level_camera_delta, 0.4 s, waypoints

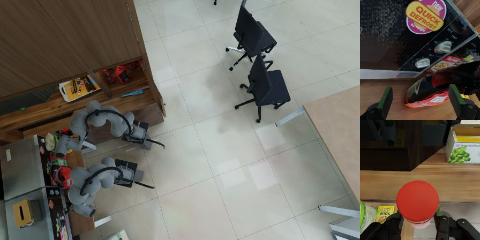R -1066 1857 468, -28 60 75, 92 -3 38, 49. L -1021 1935 -132, -89 34 30, 0 -66 75, 91. Camera 2121, 0 95 30, 100 0 0

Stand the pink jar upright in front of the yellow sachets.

R454633463498463503460 L500500500500500500500
